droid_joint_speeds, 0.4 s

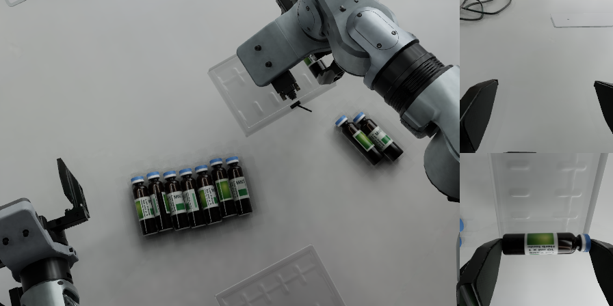R joints -78 -42 55 44 -14 9 80, 360 -196 50, 5 1 -100, 100 7 5, 68. L joints -16 9 6 -21 -8 40 -5, 358 155 71, 94 -10 -32, -10 -99 3, 82. Camera 153 8 848, 17 -8 -98, -44 -90 0

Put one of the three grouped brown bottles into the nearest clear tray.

[0.01, -0.02, 0.01, -0.03, 0.01, 0.02, 0.00, 0.33, 0.00, 0.00, 0.00, 0.00, 0.00, 0.00, 0.00, 0.00]
